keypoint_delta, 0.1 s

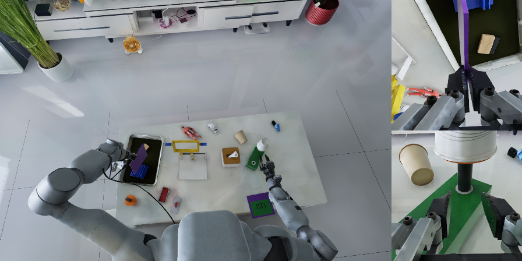R 441 1385 450, -6 38 92, 100 0 7, 36. L -358 1215 398, 17 94 29, -92 5 40, 3. Camera 1474, -1 91 42, 100 1 0

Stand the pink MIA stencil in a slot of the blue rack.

R500500500495499500504499501 L474526479500492516493493522
